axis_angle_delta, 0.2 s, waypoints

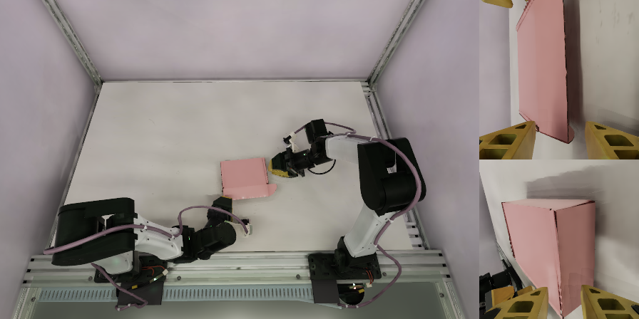R 296 -118 52, -2 82 -58, 0 -58 -82, 21. L 178 27 47, 82 -37 -45, -48 0 -88, 34. Camera -112 -3 852, 49 -1 -87, -1 -100 0

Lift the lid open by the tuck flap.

right position: 0.0 0.0 0.0
left position: 1.7 -0.5 -0.4; rotation: -0.76 -0.38 0.53 2.7; gripper: 3.4
